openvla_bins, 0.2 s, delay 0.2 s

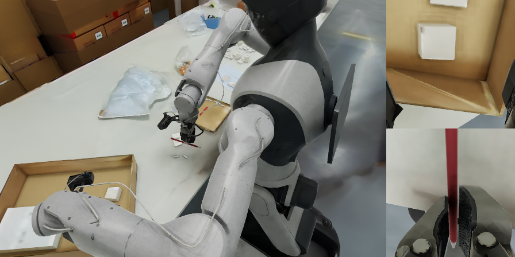R -26 60 969, -5 70 71, 38 -64 66, 7. L -307 276 705, -10 35 93, 96 -20 18, 79. Camera 874, 0 -67 -74

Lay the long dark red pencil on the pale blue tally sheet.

139 109 136 128 130 131 0 128 128 128 128 128 128 168
